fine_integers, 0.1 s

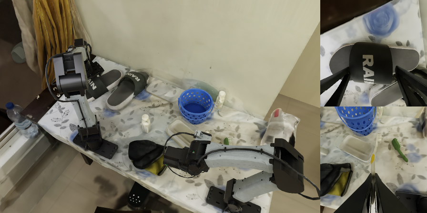R 86 -122 121, 63 8 -77, 11 -99 -2, 8. L 273 504 79, 24 15 -96, 90 -41 16, 97. Camera -389 -185 1028, 55 25 -80, 42 -91 0
8572,-12172,12074,-29048,-1453,-10368,849,27275,50397,7881,26017,16989,4450,9717

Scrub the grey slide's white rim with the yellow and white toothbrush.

8560,-12173,12064,-29046,-1453,-10378,0,27015,50281,5830,26114,16899,3954,9799
